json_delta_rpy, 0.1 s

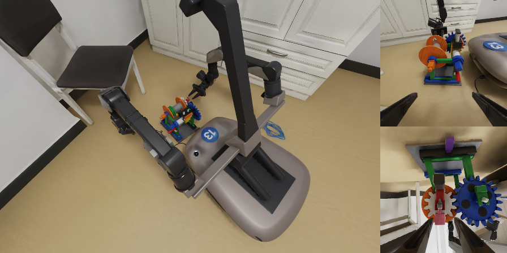R 368 -139 209, 3 99 -16, -99 4 10, 36. L 340 233 241, -1 -71 -71, -100 2 -1, 95. Camera -182 429 1061, 38 -38 -85, -71 -71 0

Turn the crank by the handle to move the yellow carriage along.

{"right": {"position": {"x": -1.6, "y": -5.6, "z": -8.9}, "rotation": {"roll": -2.6, "pitch": -0.4, "yaw": -0.4}, "grip": 0.38}}
